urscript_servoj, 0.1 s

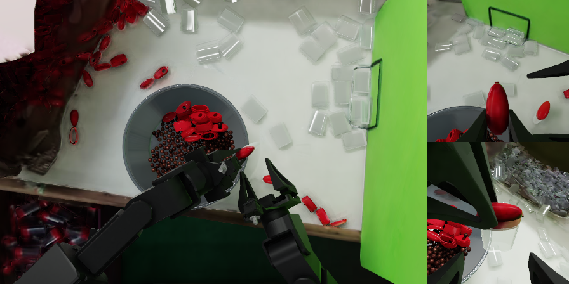R joints -32 23 37 -96 -12 -3 38, 567 -106 202, 90 32 -29, 42 -81 40, 56. L joints 67 -15 -71 66 60 -16 -34, 595 -70 220, 41 -73 -54, -89 -45 -8, 18. Camera 563 -22 1298, 6 0 -100, -2 -100 0
servoj([-0.5539, 0.4094, 0.6527, -1.6697, -0.2164, -0.0522, 0.6656]) # right
rq_move(112) # right
servoj([1.1624, -0.2696, -1.2323, 1.1584, 1.0548, -0.2861, -0.5903]) # left
rq_move(210) # left

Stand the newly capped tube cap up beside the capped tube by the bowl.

servoj([-0.5604, 0.4020, 0.6515, -1.6516, -0.2219, -0.0518, 0.6494]) # right
rq_move(247) # left
